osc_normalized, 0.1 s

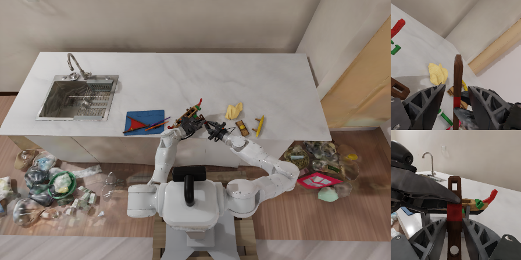R 517 -93 161, 70 69 -18, 71 -71 4, 19. L 530 -74 172, 56 -81 -15, -53 -50 68, 30. Camera -182 -29 1351, 48 1 -88, -2 -100 -2

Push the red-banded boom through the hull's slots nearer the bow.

[0.000, 0.000, 0.000, 0.000, 0.000, 0.000, 1.00, -0.003, 0.002, 0.001, 0.000, 0.000, 0.000, 1.00]
